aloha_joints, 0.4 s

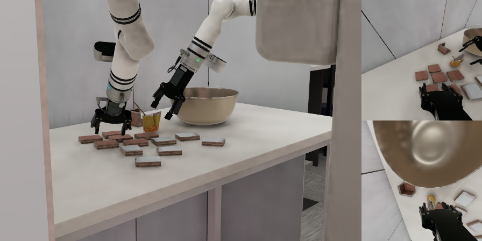R joints 48 115 -105 -54 43 53 118, 468 -39 70, 37 37 -85, -93 9 -36, 62. L joints -38 -89 -23 -73 -5 23 115, 455 157 46, 60 -28 -75, -53 -84 -12, 61. Camera -524 913 326, 68 -70 -21, -72 -70 0
[-0.664, -1.555, -0.408, -1.279, -0.096, 0.394, 2.012, 0.98, 0.839, 2.010, -1.833, -0.941, 0.753, 0.931, 2.067, 0.99]

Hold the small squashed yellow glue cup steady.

[-1.281, -1.467, 0.084, -1.337, -0.564, 0.386, 2.327, 0.88, 0.933, 2.049, -1.839, -0.710, 0.832, 0.795, 1.979, 1.00]
